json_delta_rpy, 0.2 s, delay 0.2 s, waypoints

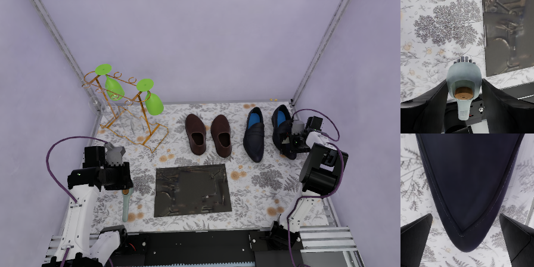R 399 -463 38, 46 7 -89, 8 -100 -4, 90. L 199 284 158, 43 -22 -88, -8 -97 21, 43. Camera -123 -7 973, 56 -1 -83, -2 -100 0

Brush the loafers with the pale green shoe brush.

{"right": {"position": {"x": 16.0, "y": -0.4, "z": -8.0}, "rotation": {"roll": -0.7, "pitch": -0.2, "yaw": -0.1}, "grip": 1.00}, "left": {"position": {"x": 0.0, "y": -0.4, "z": 0.5}, "rotation": {"roll": 0.0, "pitch": 0.2, "yaw": 0.1}, "grip": 0.00}}
